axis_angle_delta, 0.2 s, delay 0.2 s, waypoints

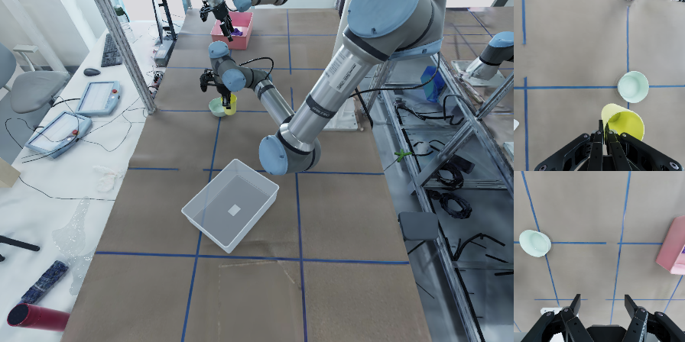R 540 -299 263, -34 0 -94, -1 -100 1, 87. L 532 133 163, 0 -12 -99, -1 -99 12, 4. Camera 350 1093 1018, 3 -57 -82, -100 -3 -2

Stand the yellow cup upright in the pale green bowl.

right position: 0.0 0.0 0.0; rotation: 0.89 -0.40 0.22 0.8; gripper: 8.8
left position: 7.0 -9.9 -2.7; rotation: -0.48 -0.87 -0.07 0.1; gripper: 0.0
